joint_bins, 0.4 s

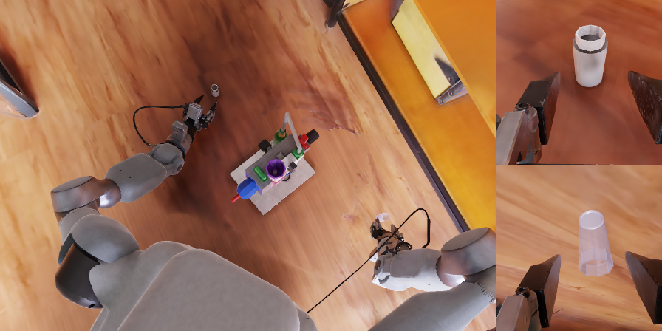R joints 18 61 -143 88 -38 -37 -7, 419 -335 67, 53 5 -84, -8 100 1, 50. L joints 56 -55 14 -54 -51 -24 -10, 530 369 50, 90 4 -43, 5 -100 0, 50. Camera 122 3 1427, 19 10 -98, 46 -89 0

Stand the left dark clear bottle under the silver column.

114 123 145 110 120 139 124 125 128 128 128 128 128 128 128 125
